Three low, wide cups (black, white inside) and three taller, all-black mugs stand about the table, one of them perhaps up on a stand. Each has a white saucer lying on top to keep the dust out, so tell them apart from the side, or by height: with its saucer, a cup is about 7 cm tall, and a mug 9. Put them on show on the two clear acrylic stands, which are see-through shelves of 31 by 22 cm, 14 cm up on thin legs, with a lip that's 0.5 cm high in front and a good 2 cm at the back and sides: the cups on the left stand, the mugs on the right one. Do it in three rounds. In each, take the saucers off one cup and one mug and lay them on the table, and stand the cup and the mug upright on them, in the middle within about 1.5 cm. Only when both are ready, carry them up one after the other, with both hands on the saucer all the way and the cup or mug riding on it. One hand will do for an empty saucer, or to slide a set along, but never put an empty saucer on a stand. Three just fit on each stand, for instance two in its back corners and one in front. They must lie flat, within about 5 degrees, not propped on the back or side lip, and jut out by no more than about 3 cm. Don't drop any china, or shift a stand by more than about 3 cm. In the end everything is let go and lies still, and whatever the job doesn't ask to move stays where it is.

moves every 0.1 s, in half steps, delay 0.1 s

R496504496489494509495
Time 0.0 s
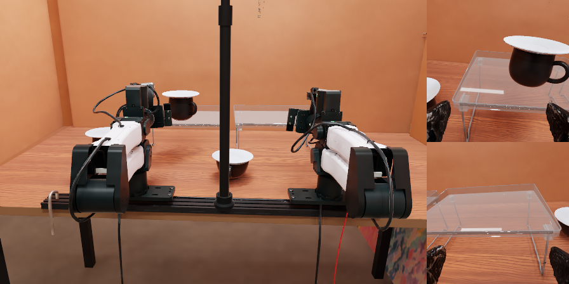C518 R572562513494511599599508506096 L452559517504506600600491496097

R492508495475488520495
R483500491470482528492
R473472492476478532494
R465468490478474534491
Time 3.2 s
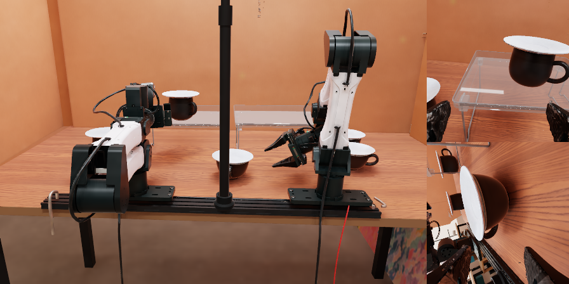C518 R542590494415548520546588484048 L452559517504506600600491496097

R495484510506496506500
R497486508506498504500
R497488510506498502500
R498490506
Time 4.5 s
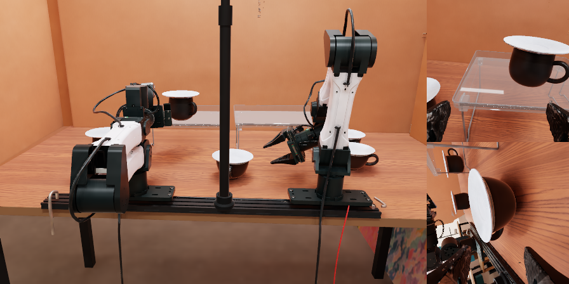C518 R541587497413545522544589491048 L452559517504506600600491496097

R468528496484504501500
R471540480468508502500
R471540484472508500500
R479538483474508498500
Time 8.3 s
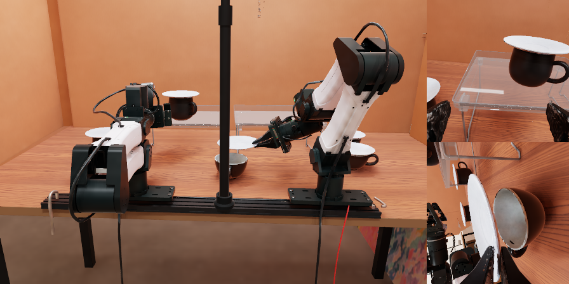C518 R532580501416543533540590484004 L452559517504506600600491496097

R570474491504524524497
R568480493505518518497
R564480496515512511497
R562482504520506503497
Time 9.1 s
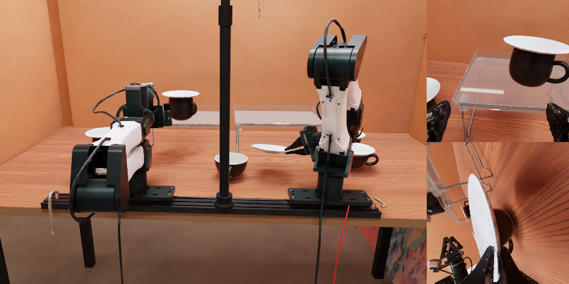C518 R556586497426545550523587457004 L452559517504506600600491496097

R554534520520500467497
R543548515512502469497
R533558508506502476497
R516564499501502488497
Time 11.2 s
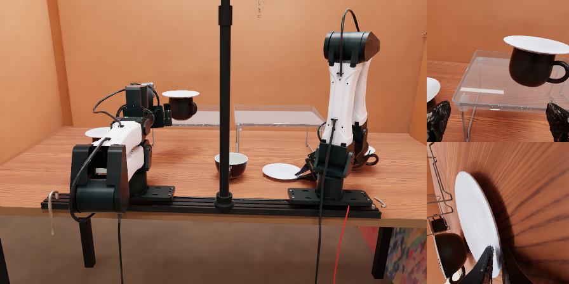C518 R566607499438556554541583461007 L452559517504506600600491496097

R519478489502498500510
R531460488508496495508
R538426499515494489500
R539402511523492482500
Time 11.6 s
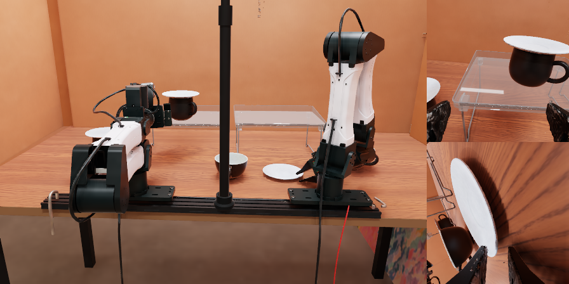C518 R566604493435556551533582452018 L452559517504506600600491496097

R533424520525492480500
R525460520521494483500
R515482515511496491500
R509486511508496495500
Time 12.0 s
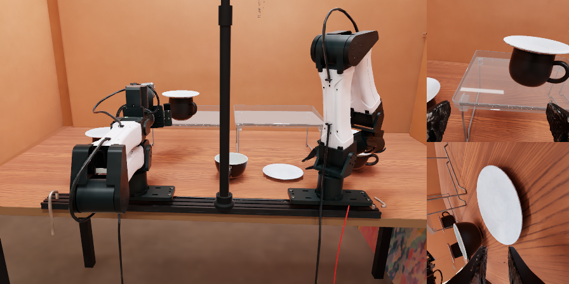C518 R570595494437556553539583459018 L452559517504506600600491496097

R509486511508498495500
R511484511508498495500
R509488511506500498500
R507490510
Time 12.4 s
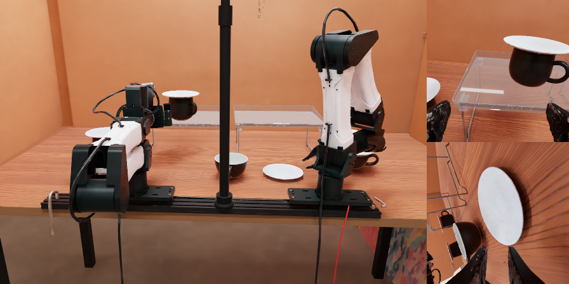C518 R570594494437556553540583461018 L452559517504506600600491496097

R502494506
R500494504
R500496502
hold
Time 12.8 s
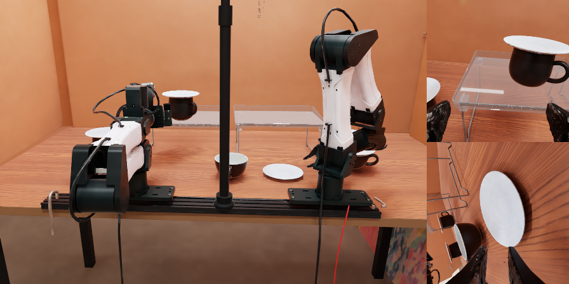C518 R571593495438556554541583462018 L452559517504506600600491496097

hold
hold
hold
R480492505503488492500 L489484519489506489494
R463484511509476481500 L477470538478510477494
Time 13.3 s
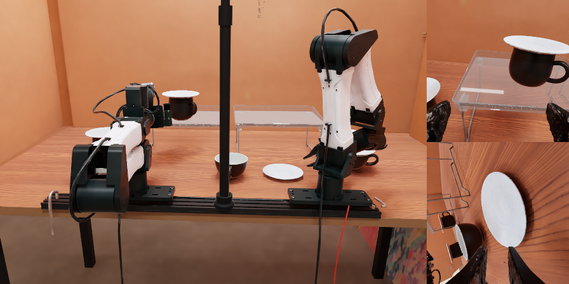C518 R571593495437556555542583463018 L452559518504507600600491497095

R449480514512470477505 L477452548472518468490
R445484512508470477505 L495430548477528461492
R442490506502472478505 L507428546481532459489
R442494504500474478500 L511436541479534459493
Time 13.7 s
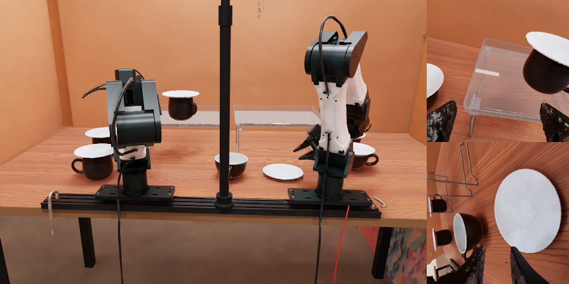C518 R563588499435558549559579483023 L444556525508526596597476499082

R446496506502476476500 L511444537479532459490
R449496510502478474500 L509444537481530461493
R453496511502478472505 L508446534481528461489
R457492517506478470505 L508448532479526463492
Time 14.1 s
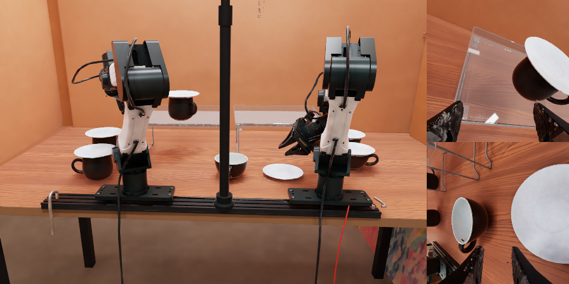C518 R552585499434563540570572502026 L444553531526541587589454495069

R459492521510478467505 L506450530480524465489
R461492521512478467500 L504448532482524467493
R463496523512478467505 L504456530482524469489
R466500524514478465500 L504460528484524469492
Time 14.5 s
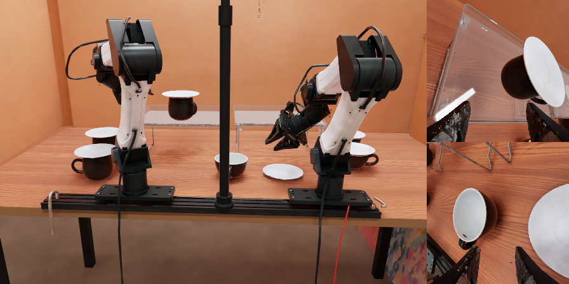C518 R543582501436570532577561521032 L444551535544550574575434499056

R468502524516476465505 L504462528484524471494
R470502524518474465500 L504462528484524471500
R472504526520472465500 L504466528486524473500
R476506528522472464500 L502470528488522475500
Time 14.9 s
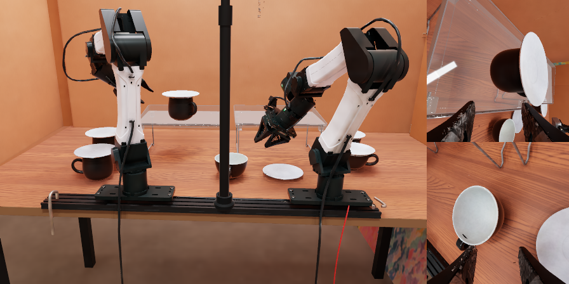C518 R535581503442577527580547537037 L445550537561554558561421508048

R488508523518480473500 L498472524499516484500
R491510521518480473500 L498474522499514484500
R489512519516480475500 L501476518495514482500
R487512519516478475500 L500480522495514482500
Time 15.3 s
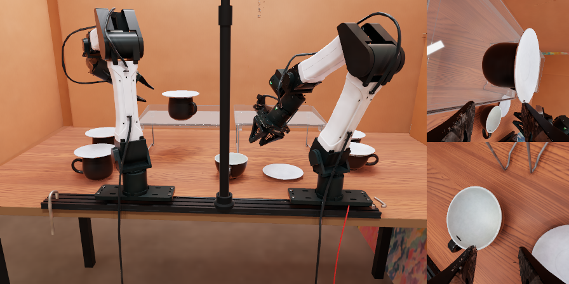C518 R532581505448581525579535551037 L446548539572552545552416514048

R493510517513486481500 L497484520503510490500
R495510516513486481500 L499484518503510490500
R493512515513486481500 L503482516499510486500
R491514515515482479500 L501486520495510484500
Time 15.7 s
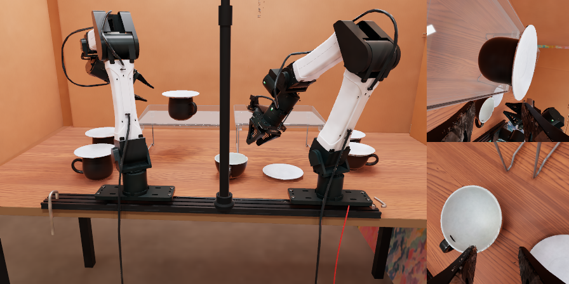C518 R530583506452584525576526559037 L446548540578550537547414519048

R491516515515484479500 L501490520495510486500
R495510516511488485500 L499488518503506492500
R499508514509494489500 L499488516510502495500
R499504512507498491500 L499486514510502495500
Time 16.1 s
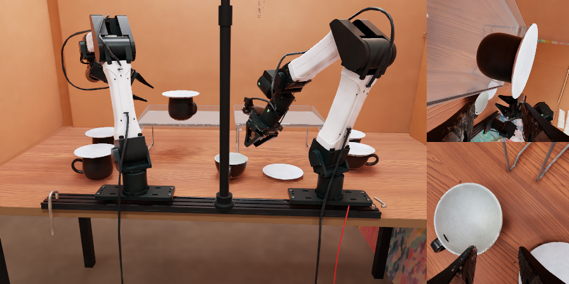C518 R529584507455586524573519566037 L446549541582548531543413523048

R501504510506500494500 L499486514508500495500
R501504508504500494500 L499486514508500495500
R499504508504500494500 L501490510506500498500
R498504506504500496500 L501494508
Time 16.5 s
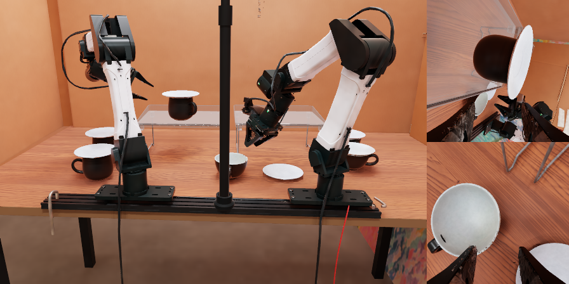C518 R529584508456586525572517567037 L446547542582547532542412521048

R500502504 L500498504
hold
hold
hold
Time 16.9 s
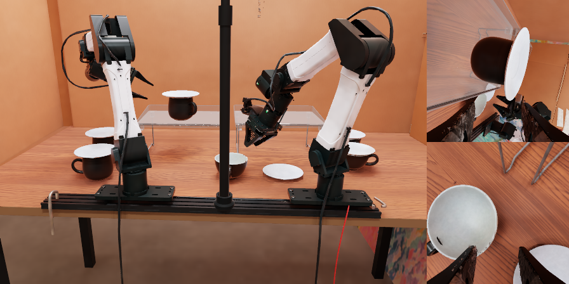C518 R529584508458587527573515567037 L446547542583546533541411520048

hold
R486520507 L517510511
R473538514 L533520520
R471556514 L547522517494500496500
R478562506492504497500 L550520503485496493500
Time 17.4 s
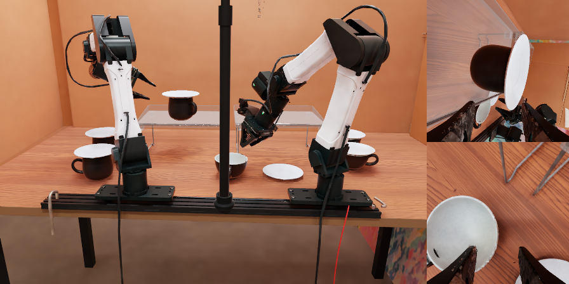C518 R525586512456585529571513569037 L448548546582546534544411514048

R492552499490506497500 L536510496485494493500
R498548494490506497500 L529498490488494495500
R498546494492506497500 L525490488492494497500
R499546490492504497500 L525488488496496496500
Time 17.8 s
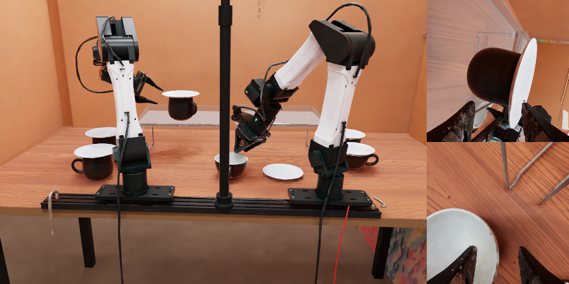C518 R521592515456585529571513569037 L453552549583546532543411518048

R503544488490504497500 L525490488496496496500
R507540485490506497500 L521492489496496498500
R509534483490506497500 L515492485494496498500
R511528481490506497500 L517490485494496498500
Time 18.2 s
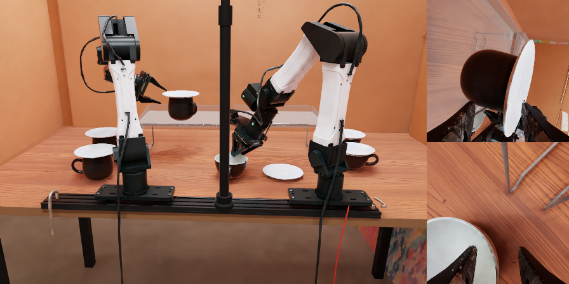C518 R519595516456585529571513569037 L456552550583546532542411518048

R513526481492504497500 L519492487
R513524481492504497500 L523492488
R513524481492504497500 L521492487
R513524479492504497500 L515492485
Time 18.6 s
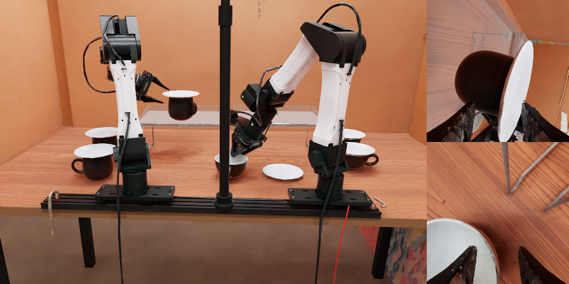C518 R519596516457585529571513569037 L458552551583545532542411518048

R511520483492504499500 L509492483
R507510491 L505492482
R504504498 L505494484
L505494484
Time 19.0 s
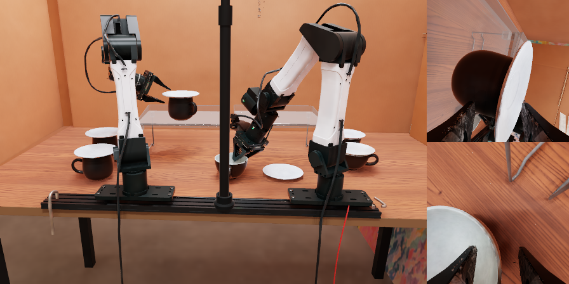C518 R521599514458587527572514568037 L459552551583545532541411519048

L505494484
L503494486
L501496492
hold
